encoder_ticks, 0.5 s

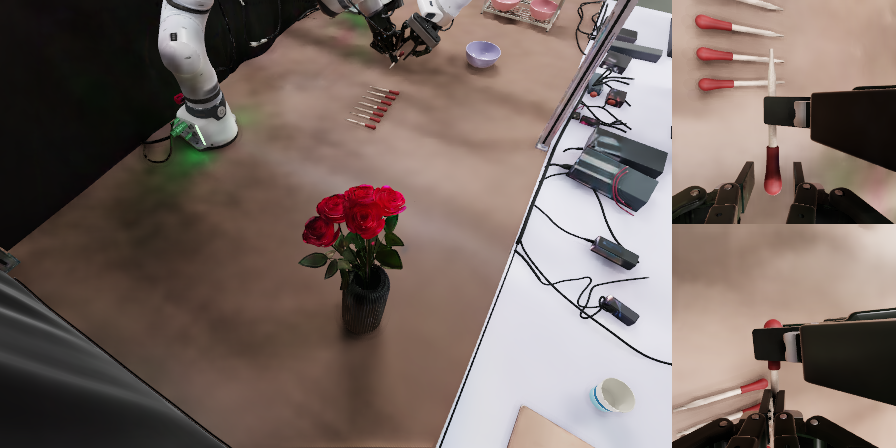R joints 43 28 19 -111 -63 138 16, 392 19 119, 54 1 -84, 84 2 54, 5. L joints -8 45 -41 -90 2 106 43, 400 73 117, -54 -9 -84, -84 -1 54, 35. Camera 847 -1140 869, -29 48 -83, 86 51 0
2532,2368,2268,782,1335,3618,2233,5,1957,2563,1579,1029,2076,3259,2534,35

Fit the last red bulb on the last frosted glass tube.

2520,2370,2271,796,1433,3629,2323,0,2101,2442,1555,846,2056,3308,2599,45
